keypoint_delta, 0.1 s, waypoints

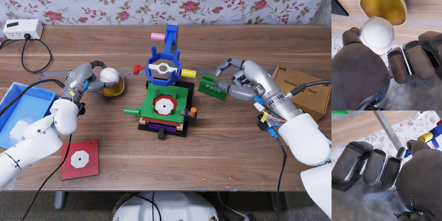R 127 564 389, -83 49 28, -34 -4 -94, 7, tips -41 -152 230, -40 -167 230, -19 -143 134, -1 -140 129, 18 -149 122. L -214 769 530, 51 79 35, -55 -1 83, 64, tips -67 129 229, -69 208 228, -29 149 127, -8 150 123, 8 157 114. Camera 863, -1 89 46, 100 1 0

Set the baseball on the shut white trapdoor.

R500500500501501504498500495t500500500i500500500 L515437492525499478495498495
